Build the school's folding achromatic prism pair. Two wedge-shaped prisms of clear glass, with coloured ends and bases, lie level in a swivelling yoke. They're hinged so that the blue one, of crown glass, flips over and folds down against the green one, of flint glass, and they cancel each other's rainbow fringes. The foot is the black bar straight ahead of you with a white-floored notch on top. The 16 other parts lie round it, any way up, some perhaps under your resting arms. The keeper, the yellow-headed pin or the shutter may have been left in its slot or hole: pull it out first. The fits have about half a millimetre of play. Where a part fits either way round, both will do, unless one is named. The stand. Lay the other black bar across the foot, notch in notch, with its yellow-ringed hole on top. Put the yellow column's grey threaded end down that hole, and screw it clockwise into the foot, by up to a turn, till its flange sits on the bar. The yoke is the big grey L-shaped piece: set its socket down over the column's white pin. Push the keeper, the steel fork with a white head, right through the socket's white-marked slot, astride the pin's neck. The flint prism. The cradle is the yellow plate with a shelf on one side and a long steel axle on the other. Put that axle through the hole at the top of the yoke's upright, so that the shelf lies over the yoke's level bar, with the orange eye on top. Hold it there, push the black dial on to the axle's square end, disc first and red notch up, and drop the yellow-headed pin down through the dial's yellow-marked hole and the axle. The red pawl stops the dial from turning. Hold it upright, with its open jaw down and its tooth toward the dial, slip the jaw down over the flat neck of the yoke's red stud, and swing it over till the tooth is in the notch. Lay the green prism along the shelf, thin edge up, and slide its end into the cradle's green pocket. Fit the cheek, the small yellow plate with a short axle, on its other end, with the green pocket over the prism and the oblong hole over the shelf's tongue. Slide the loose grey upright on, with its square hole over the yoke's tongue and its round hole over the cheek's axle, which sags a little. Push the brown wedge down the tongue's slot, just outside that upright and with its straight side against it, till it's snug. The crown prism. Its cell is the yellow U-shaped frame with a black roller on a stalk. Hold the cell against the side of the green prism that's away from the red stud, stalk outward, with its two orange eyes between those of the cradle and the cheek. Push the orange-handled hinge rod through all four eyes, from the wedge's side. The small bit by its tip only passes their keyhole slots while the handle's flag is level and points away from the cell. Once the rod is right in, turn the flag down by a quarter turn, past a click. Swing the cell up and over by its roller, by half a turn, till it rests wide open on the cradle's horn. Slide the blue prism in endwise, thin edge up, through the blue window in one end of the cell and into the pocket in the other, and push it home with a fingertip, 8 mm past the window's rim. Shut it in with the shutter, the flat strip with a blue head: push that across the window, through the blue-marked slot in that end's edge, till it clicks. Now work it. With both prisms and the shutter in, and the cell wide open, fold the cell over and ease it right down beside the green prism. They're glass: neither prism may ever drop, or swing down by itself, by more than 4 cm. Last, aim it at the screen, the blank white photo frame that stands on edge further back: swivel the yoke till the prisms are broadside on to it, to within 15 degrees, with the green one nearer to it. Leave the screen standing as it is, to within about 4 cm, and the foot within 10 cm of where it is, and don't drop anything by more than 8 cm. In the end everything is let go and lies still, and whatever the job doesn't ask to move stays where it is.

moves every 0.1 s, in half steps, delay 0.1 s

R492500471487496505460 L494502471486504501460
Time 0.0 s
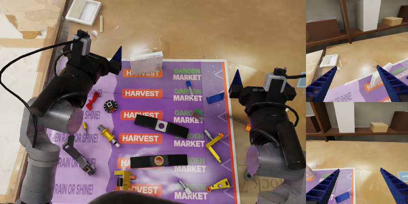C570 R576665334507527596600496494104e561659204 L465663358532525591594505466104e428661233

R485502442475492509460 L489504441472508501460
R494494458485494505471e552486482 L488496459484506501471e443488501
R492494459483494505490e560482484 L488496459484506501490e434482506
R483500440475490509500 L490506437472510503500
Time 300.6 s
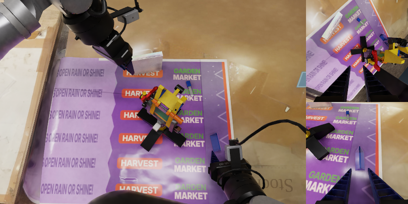C570 R556712284488568572599501516043e609622206 L485659330539591489570463439034e418595290

R498512511
R498512511
R499508506
R500504502500498498460
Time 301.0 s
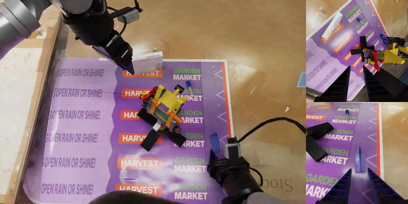C570 R555714286488568572599501516043e608623207 L485659330539591489570463439034e418595290

R498500500500498498460
R498500502500500500473
R500500500500500500478
R500500500500500500478
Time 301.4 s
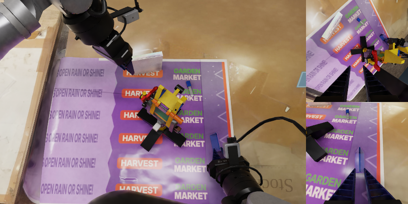C570 R555714286488568572599501516023e608623207 L485659330539591489570463439034e418594290

R500500500500500500478
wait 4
R500478500 L505494495494486503500
R500456502 L512488490491472508500
R493442505502494500490 L518482486491468508500
R487440507502490500490 L516482489491468508500
R481442510502484500490 L514484489492468510500
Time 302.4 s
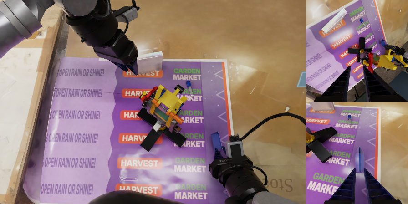C570 R555706285486568572598501518023e610617208 L487657328537592491583463458034e419593290

R478444510502480500490 L516484487492470510500
R475446507502478502490 L516484487491470508500
R475446507502478502490 L516484487491468508500
R477446506502478500490 L516484487491468508500
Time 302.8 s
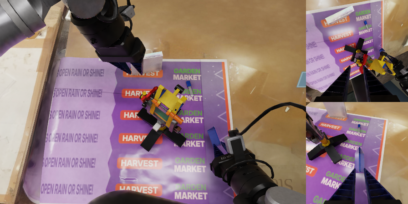C570 R551695287476568570595501532023e613607210 L491653326534594493592466483034e420590290

R475446509502478500490 L516484487490470510500
R475446509502478500490 L515484485490470510500
R475446509502478500490 L516484487491468508500e515496503
R475446509502478500490 L515484485491468508500e515498503
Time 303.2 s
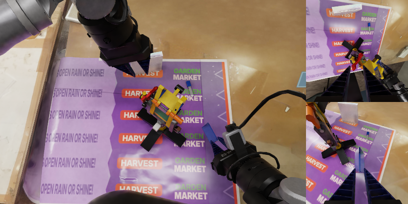C570 R546684288465567565588500547023e615597212 L494650323529596494595472509034e423587291

R477446508502478500490 L517484484489468508500
R477444506502478500490e500458500 L516482487491468508500
R477444508504478499490e498462500 L516482489491468508500
R476442511504478501490 L515484485490470510500
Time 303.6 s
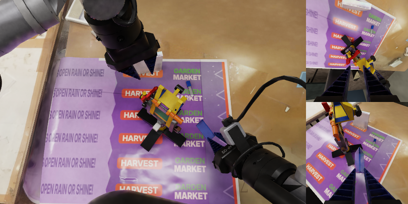C570 R541673288455567558579500561022e615587213 L497647321525597494591478536034e426586291

R477446508502480500490 L516484487490468510500
R482446512504480499490 L516484487491468508500
R482448512504480499490 L514484487491470508500
R492468512502490500490 L509490492495482505500
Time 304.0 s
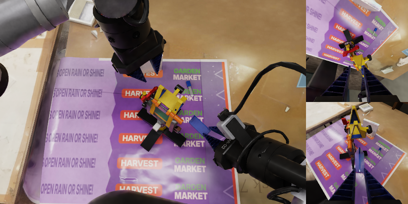C570 R536662289446567551568500573022e613579214 L500644318521597492580487559034e430583292

R487478515502494500490 L509490492495482505500
R480482514500492500490 L510490490493474507500
R482484514502492500490 L511490492495482505500
R490492512 L507504495496490503500
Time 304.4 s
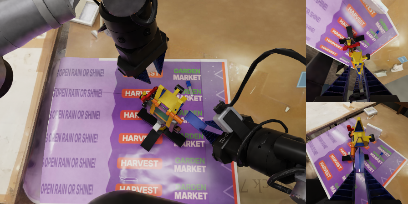C570 R532658291443566548564499577022e612577217 L502641316519598491570493571034e432581292

R491496508 L507514495496492503500
R492496510 L507516493
R494496509 L505516495498496502500
R494498509 L505516495498494502500
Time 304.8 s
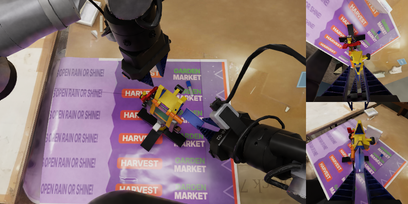C570 R531658292442566548563499578022e612577219 L504643315518598490566496575034e434582292

R494498509 L507514495498494502500
R493496507 L505514495
R497496505 L504510497
R499498504 L500506500
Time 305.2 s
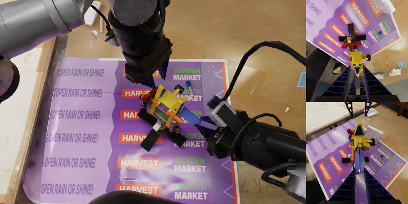C570 R530657293442566548563499578022e612577220 L505646315517598490564497577034e434583292

R499498504 Le500490498
R499498504 Le500490498
hold
hold
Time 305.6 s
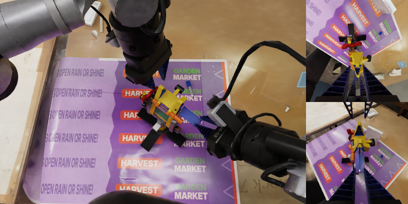C570 R529657294442566548563499578022e611578220 L505646315517598489564497577034e435582292

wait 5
L502508498500498500500
L503516495
L503520495500500502500
L501518496
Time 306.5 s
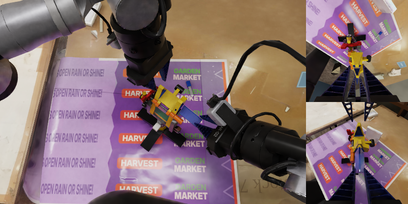C570 R529657294442566548563498578022e611577220 L505648314517598490563497577034e434582292

L503516495
L502518498
L502518498
L501514496
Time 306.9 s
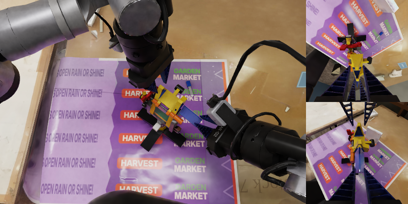C570 R529657294442566548563498578022e611577220 L506651314517598490564497577034e435583292

L501508496500500502466
L500504498500500502466
L500502500500500502481
L500502500500500502483
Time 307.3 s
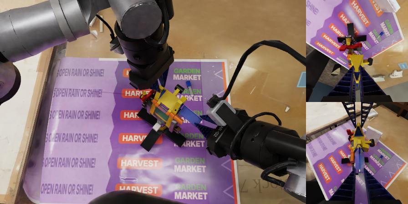C570 R529657294442566548563498578022e611577220 L506652314516598490564497577017e435584292

L498502498500500500483
L498502498500500500483
hold
hold
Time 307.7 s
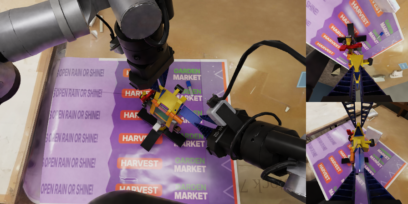C570 R529657294442566548563498578022e611578221 L506652314516598490564497577017e435584292

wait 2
R494500503504500501490
R489500506507498503490
R487502498
R490500502
R489500506
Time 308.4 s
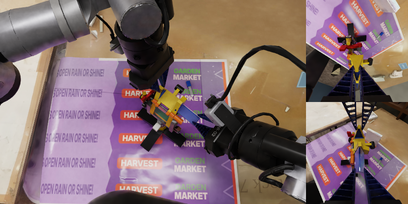C570 R528657295441564549562497578022e611579221 L506652314516598491564497577017e435584292

R491498506
R491498506
R489498508
R491498506
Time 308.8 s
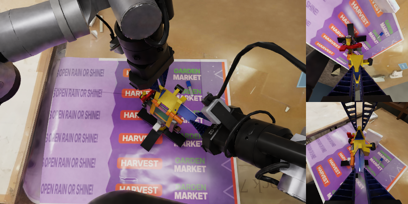C570 R526657296442564549562497578022e611579223 L506652314516598491564497577017e435584292

R491498506
R489498508
R491498506
R491498506
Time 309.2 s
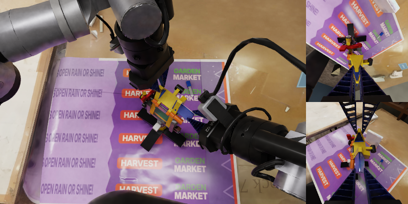C570 R525657298441564549562497578022e610580225 L506652314516598491564497577017e435584292

R489498508
R491498506
R491498506
R489498508
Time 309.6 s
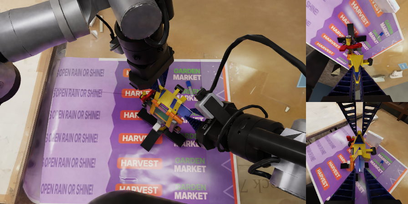C570 R523657299441564549562497578022e610581227 L506652314516598491564497577017e435584292

R493498505
R493498505
R489498508
R489498508
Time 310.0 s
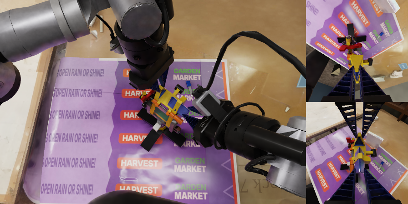C570 R522657300441564549562497578022e609581229 L506652314516598491564497577017e435584292

R493498505
R496498503
hold
hold
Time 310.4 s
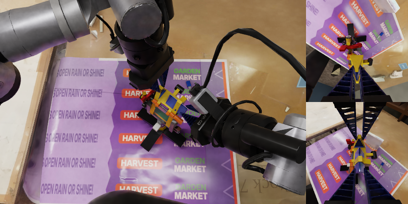C570 R521657301441564549562497578022e608582230 L506652314516598491564497577017e435584292

hold
R498498500502500500514
R498498500502500500512
R498500498500500500509
R501506496
R501504496
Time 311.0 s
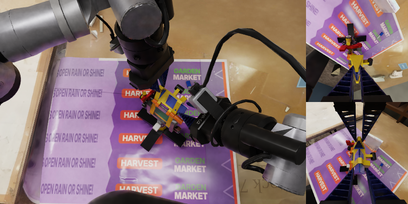C570 R520656302441564550562496578033e608582230 L506652314516598491564497577017e435584292

R501504496
R501504496
R501504496
R501504496
R501504496
R501504496
R502504498
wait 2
R529494490504506499500
R555484481506510497500
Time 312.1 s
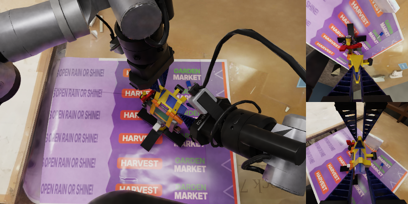C570 R521656301442564551563496577033e609582229 L506652314516598491564497577017e435584292

R543484482504508497500
R543498492506510497500
R558510497509516494500
R569514497511520492500
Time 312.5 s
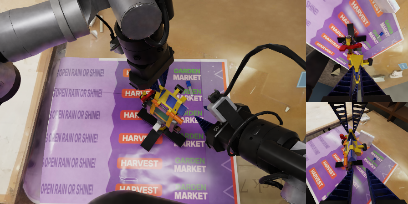C570 R533655299449563558569490572033e612580219 L506652314516598491564497577017e435584292

R542510494507514495500
R542510496507514497500
R559510501511518496500
R571516499513520493500
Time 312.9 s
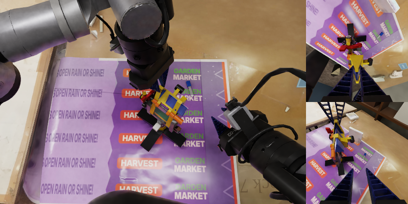C570 R544657299459560569577482561033e614581211 L506652314516598491564497577017e435584292

R569512507520520498500
R568510516527520503500
R545510510516514501500
R526508509518508507500
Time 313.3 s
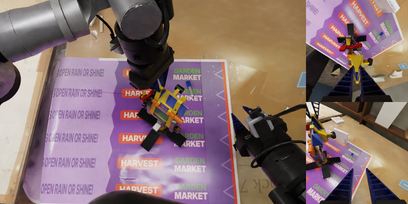C570 R557658301470549582584473547033e615584204 L506652314516598491564497577017e435584292

R518496519529504515500
R493506503524492520500
R461506489517482523500e500558469
R446506482513476524500e496562470
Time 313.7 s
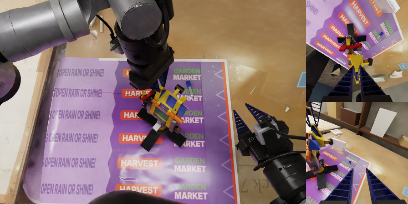C570 R556657303462529588586476545033e616592201 L506652314516598491564497577017e435584292

R446502484513476524500
R442504483513474524500
R437504481513474524500
R435504482513472524500
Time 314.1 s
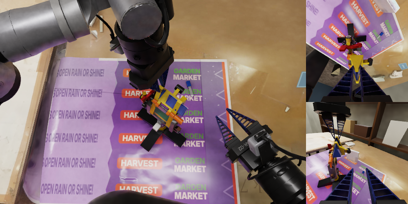C570 R543657299443512581580486559033e615603199 L506652314516598491564497577017e435584292

R444502486512476520500
R466504492507486513500
R472504501501488508500
R471500508501488506500
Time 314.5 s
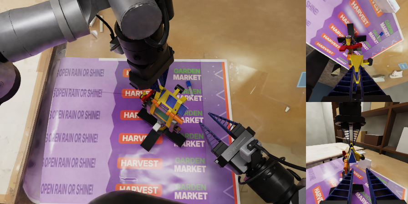C570 R533657296430499572572493569033e613610205 L506652314516598491564497577017e435584292

R475498509501490504500
R479502506501492504500
R483500505501494504500
R484500503498494502500
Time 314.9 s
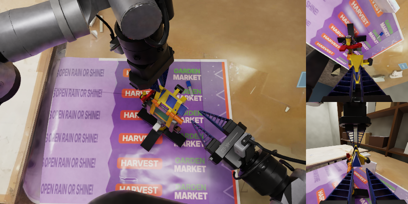C570 R528657297426496567567495574033e612613209 L506652314516598491564497577017e435584292

R487500505500494502500
R487500505500494502500
R487502505500496502500
R490500502
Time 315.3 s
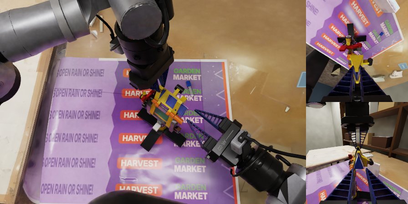C570 R525657298423494564564496577033e611614212 L506652314516598491564497577017e435584292

R496500501
hold
hold
hold
R498500500500498500473
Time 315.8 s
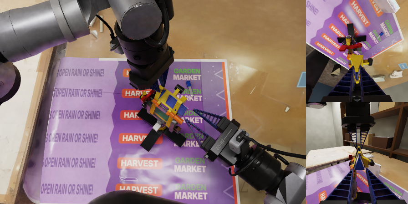C570 R524657298423494564564496577033e611614212 L506652314516598491564497577017e435584292

R498500500500498500473
R500500500500500500486
hold
hold
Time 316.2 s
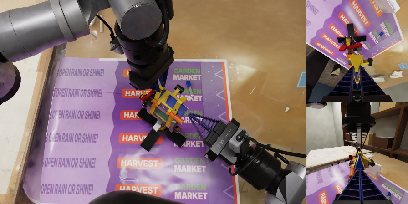C570 R524657298423494563563496577003e611614213 L506652314516598491564497577017e435584292

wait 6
R495502505
R491502508
R493500507
R494498509
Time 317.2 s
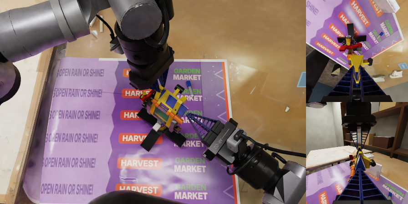C570 R523657299423494563563497577002e610615213 L506652314516598491564497577017e435584292

R490500510
R493500507
R495498507
R492498512
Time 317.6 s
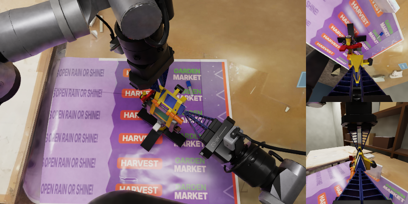C570 R521657300423494563563497577002e610616214 L506652314516598491564497577017e435584292

R493498507
R493500507
R492500510
R494498509
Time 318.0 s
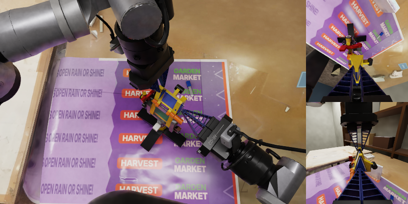C570 R519657301423494563563497577002e609617215 L506652314516598491564497577017e435584292

R495498507
R495500507
R493500507
R495498507
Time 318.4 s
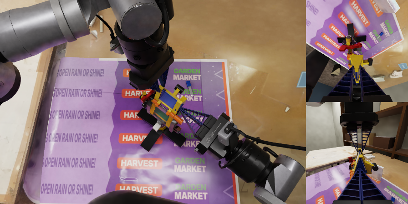C570 R518657303423494563563497577002e609618216 L506652314516598491564497577017e435584292

R495498507
R495498507
R495498507
R495498507
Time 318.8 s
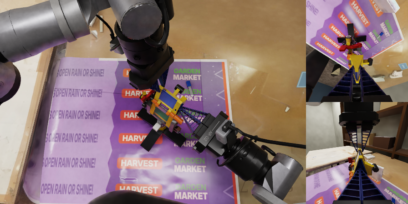C570 R517657303423494563563497577002e608619217 L506652314516598491563497577017e435584292

R500500500
R500500500
R502500500
hold
R506500497
R511500494
R513502491
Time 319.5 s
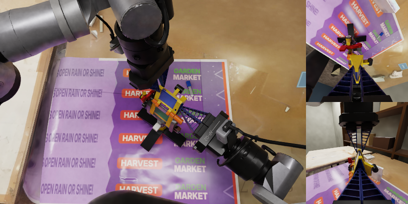C570 R518657303423494563563497577002e608619217 L506652314516598491563497577017e435584292

R512502490
R510502490
R505502493
hold
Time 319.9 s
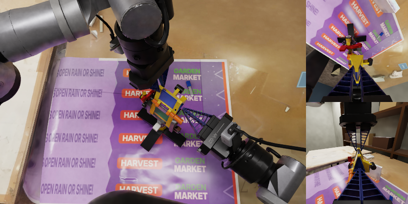C570 R520657302423494563564496577002e609617215 L506652314516598491563497577017e435584292

hold
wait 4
R527494505499504506532
R554490508498508513532
R557492532495514517519
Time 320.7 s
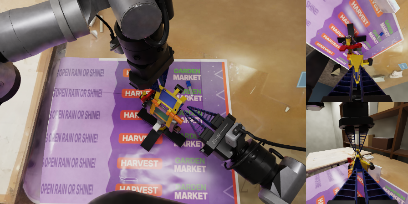C570 R524656302424491564565499576023e609617215 L506652314516598491563497577017e435584292

R547490552494516522500
R534484552496514519500
R537484556496514519500
R538480560496514523500
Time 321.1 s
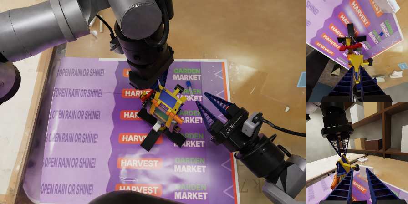C570 R533654311433484572571513569034e609618216 L506652314516598491563497577017e435584292

R537482554497514519500
R537482554496514519500
R540480560494514523500
R535482554497514519500
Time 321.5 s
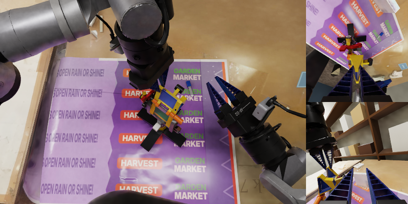C570 R541651322444477579574528561034e606622219 L506652314516598491563497577017e435584292

R537482554496514519500
R542482559494516523500
R536484550496514519500
R538490542492514522500
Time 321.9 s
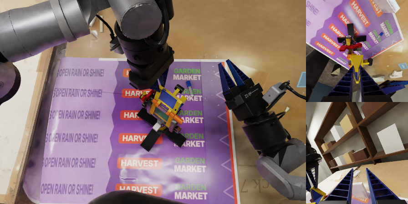C570 R548647333456473586575542552034e604625222 L506652314516598491563497577017e435584292

R547492546489518529500
R551496541487520529500
R549500533487520529500
R549500531488520531500
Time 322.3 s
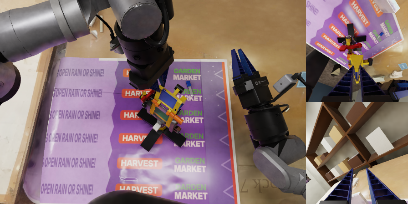C570 R558646341474473593570560538034e601628223 L506652314516598491563497577017e435584292

R547500532486520531500
R547498532487518529500
R544496530487518529500e495504507
R549500531485520529500
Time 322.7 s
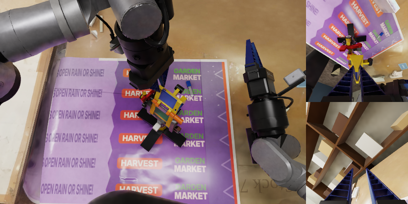C570 R569647348493480598559578520034e600630222 L506652314516598491563497577017e435584292

R543494533488518531500
R543494533490518530500
R543494533488518531500
R545494532487518529500
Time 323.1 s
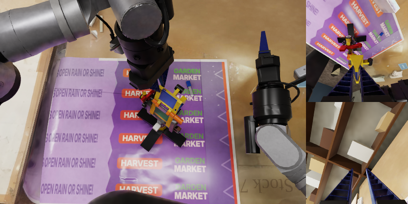C570 R579648354511491599541591504034e599630225 L506652314516598491563497577017e435584292

R543490533489518529500
R542494531488520531500
R540494529488520531500
R526492519491518530500
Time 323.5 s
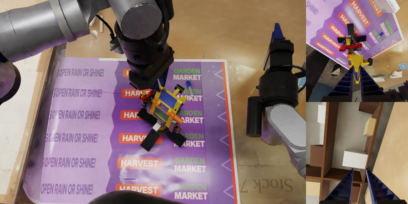C570 R589649360526506596518598489034e598628230 L506652314516598491563497577017e435584292

R516492511491516530500
R503496504492516532500
R498490500494516532500e488504514
R492494500494516534500e487508515
